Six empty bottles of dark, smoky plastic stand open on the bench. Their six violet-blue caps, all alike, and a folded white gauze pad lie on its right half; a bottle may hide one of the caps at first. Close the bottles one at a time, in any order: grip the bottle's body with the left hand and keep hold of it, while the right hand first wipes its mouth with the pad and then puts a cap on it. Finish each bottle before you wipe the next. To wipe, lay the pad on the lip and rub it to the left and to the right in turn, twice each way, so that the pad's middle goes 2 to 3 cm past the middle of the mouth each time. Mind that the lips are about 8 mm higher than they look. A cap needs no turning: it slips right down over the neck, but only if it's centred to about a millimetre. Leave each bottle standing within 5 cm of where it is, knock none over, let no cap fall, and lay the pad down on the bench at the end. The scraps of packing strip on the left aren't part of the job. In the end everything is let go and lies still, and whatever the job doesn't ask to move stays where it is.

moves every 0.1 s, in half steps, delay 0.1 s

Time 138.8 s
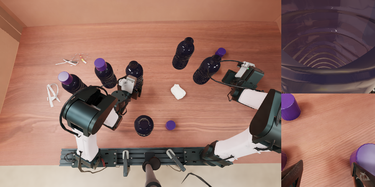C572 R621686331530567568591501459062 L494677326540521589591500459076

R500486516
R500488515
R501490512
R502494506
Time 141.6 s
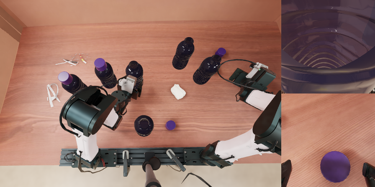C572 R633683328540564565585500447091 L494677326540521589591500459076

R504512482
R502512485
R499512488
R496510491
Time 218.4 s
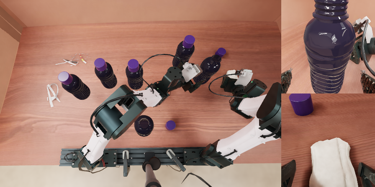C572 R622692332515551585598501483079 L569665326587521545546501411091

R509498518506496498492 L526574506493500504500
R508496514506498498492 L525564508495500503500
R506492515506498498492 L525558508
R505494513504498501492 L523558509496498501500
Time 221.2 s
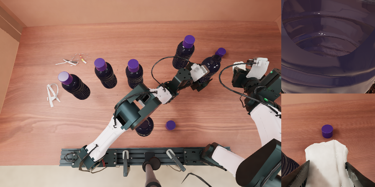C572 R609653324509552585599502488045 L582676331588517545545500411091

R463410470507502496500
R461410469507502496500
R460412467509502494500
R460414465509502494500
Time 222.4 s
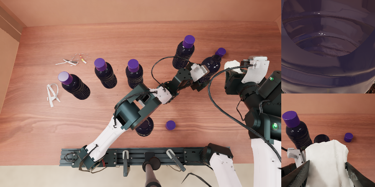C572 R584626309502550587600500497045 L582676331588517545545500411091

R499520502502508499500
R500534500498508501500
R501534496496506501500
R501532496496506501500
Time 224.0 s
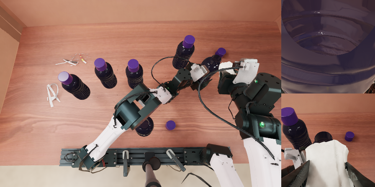C572 R582633311505549587600500494044 L581676331588518545545500411091

hold
hold
hold
hold
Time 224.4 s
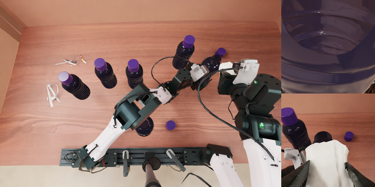C572 R582633311506548587600500494044 L581676331588518545545500411091

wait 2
R501488529 L500500500499500498495
R503478557504500499500 L502498499499500498495
R504470561 L502500499500500500490
R506468571 L500500500500500500490
R506466579508502498500 L500500500500500500490
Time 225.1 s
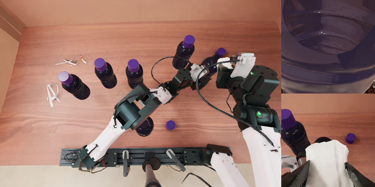C572 R582634319505550587600500494044 L581676331588518545546499411079

R505468565508502500500 L500500500500500500490
R505488552 L500500500500500500490
R505492550 L500500500500500500490
R504512540502502499500 L500500500500500500495
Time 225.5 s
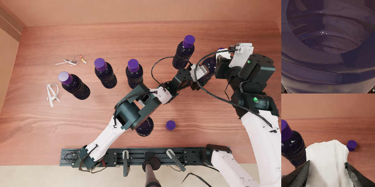C572 R583634328505548587600500494044 L581676331588518545546499411075

R502530524496502499500 L500500500500500500495
R503526512 L500502500500500500495
R502532506 L500504500500500500505
R496526501 L500504500
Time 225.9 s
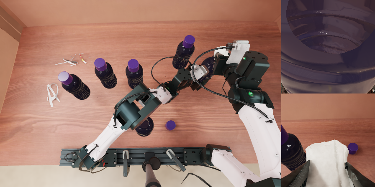C572 R583637331506548588600500493044 L581676331588518545546499411075

R490516501 L500504500
R480506501498500501500 L500504500
R473504499 L500504500
R468504498 L500504500
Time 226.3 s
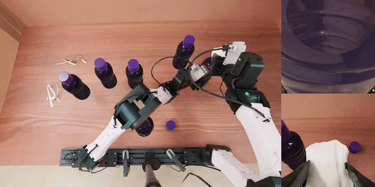C572 R579639332505548587600499494044 L581676331588518545546499411075

R468506496 L500504500
R476506496 L500504500
R484506496 L500504500
R505504497 L500504500
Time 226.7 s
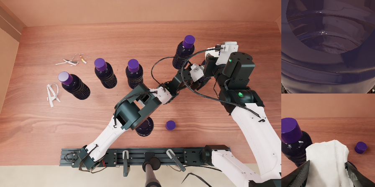C572 R574639332505548588600499495044 L581676331588517545546499411075

R520504497500502500500 L500504500
R541502500 L500504500
R556502502
R563498504
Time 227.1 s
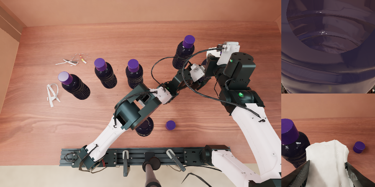C572 R579639332507547588600500492044 L581676331588517545546499411075

R560494507499494498500
R546490509501492498500
R532488512501492498500
R509486510501494498500
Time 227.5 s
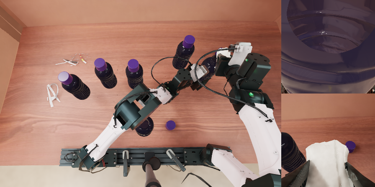C572 R586639331507548588600501491044 L581676331588517545546499411075

R492484508
R470490506501498498500
R453496502499498498500
R444498498
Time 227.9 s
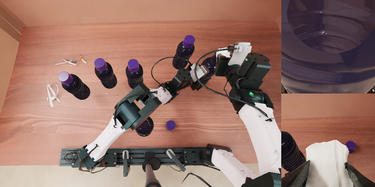C572 R585639331507548588600499493044 L581676331588517545546499411075

R443504496
R462508496496504501500
R478506495496508501500
R503504497496506501500
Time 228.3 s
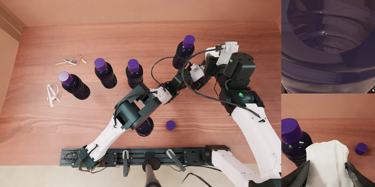C572 R574639332504547588600500496044 L581676331588517545546499411075

R522504496
R543502499
R557502504
R564496506499498498500
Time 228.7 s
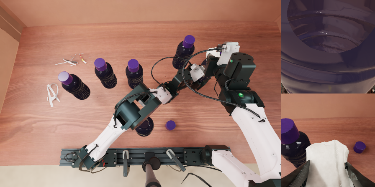C572 R578639331506548588600501493044 L581676331588517545546499411075

R564490508
R558488510501498496500
R538488513501496498500
R521466509501494498500
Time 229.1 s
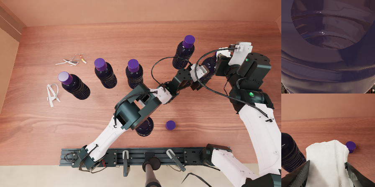C572 R586639331507548588600501492044 L581676331588517545546499411075

R514442507503494497500
R510426483505496497500
R506416461507496496500
R505426466509496496500
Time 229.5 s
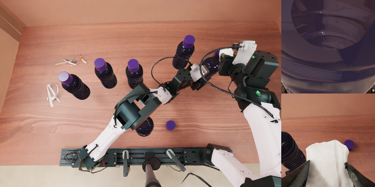C572 R588636329506551586600501492044 L581676331588517545546499411075

R507434463514496496500
R506456453510498497500
R532484457506504498500
R556516471503510497500
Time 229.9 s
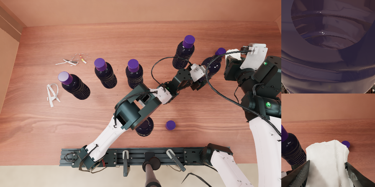C572 R589626320508545589600500491044 L581676331588517545546499411075

R566544483498512499500
R560558499496512499500
R555562514496512501500
R555572521492512502500
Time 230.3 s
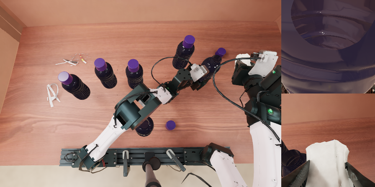C572 R600633320517543589598500482044 L581676331588517545546499411075

R553580519490514503500
R551580522492514502500
R551582520490516503500
R554588517491518504500
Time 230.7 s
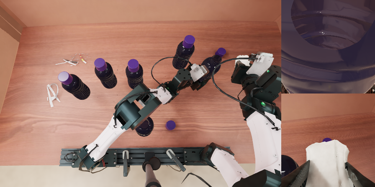C572 R607645325521545587597500477044 L581676331588517545546499411075

R554588515491518504500
R551586514491518504500
R549586512491518504500
R548588510493518504500
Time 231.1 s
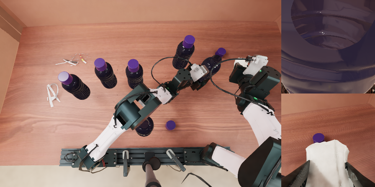C572 R613657329527546585595500470044 L581676331588517545546499411075

R548586508493518504500
R545592505491518504500
R545592505493518504500
R540584502493518504500
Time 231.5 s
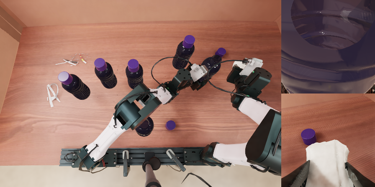C572 R618669333532546582593500464044 L581676331588517545546499411075

R534586497493516504500
R530580496494514502500
R527578493494510502500
R522566490493508504500
